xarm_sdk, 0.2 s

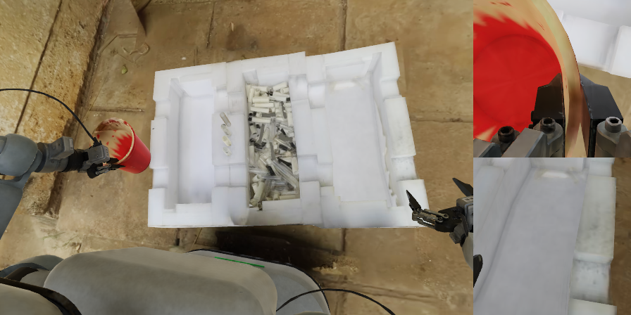R 306 -456 387, 76 29 -58, 38 -93 3, 101. L 282 391 340, 16 -27 -95, -91 -42 -4, 9. Camera 163 -175 1110, 22 24 -95, 14 -97 -21
right.set_servo_cartesian([306.2, -456.4, 386.8, 176.6, -54.3, 24.9])
right.set_gripper_position(850)
left.set_servo_cartesian([282.3, 391.2, 340.0, -177.8, -18.1, -65.7])
left.set_gripper_position(76)

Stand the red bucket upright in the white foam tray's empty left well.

left.set_servo_cartesian([270.6, 338.5, 341.5, -177.8, -18.0, -75.7])
left.set_gripper_position(0)
